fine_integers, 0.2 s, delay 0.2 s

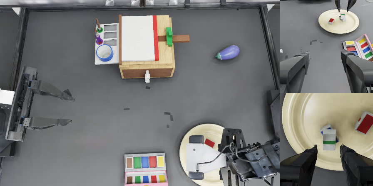R -113 -202 54, 0 0 -100, 100 -8 0, 30. L -3 167 215, -8 -95 -30, -100 8 0, 42. Camera -116 8 679, 30 1 -95, -1 -100 -1
-11285,-20228,5374,23038,21329,-55,3001,-308,16706,21509,13609,-14802,9935,4179

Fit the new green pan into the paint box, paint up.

-11073,-20701,3382,22854,21157,-238,2970,-320,16706,21517,13593,-14809,9930,4164
